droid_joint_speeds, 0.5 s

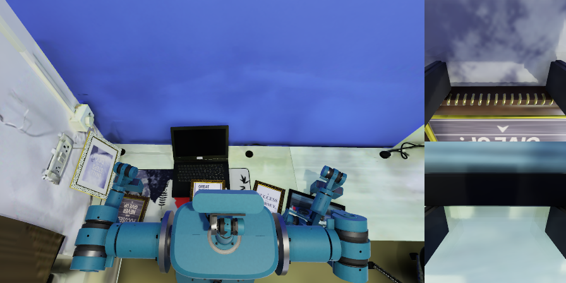R joints 119 -93 115 89 -15 -110 -9, 344 -593 20, 6 -3 -100, 31 95 -1, 72. L joints -90 -76 102 -113 -15 113 -10, 338 496 20, -7 1 -100, -13 -99 0, 72. Camera -108 33 1328, 53 1 -85, 2 -100 1

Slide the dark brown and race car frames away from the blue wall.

[-0.14, -0.07, -0.01, 0.24, -0.03, -0.13, -0.03, 0.00, 0.16, -0.05, -0.10, -0.22, 0.06, 0.16, 0.03, 0.00]
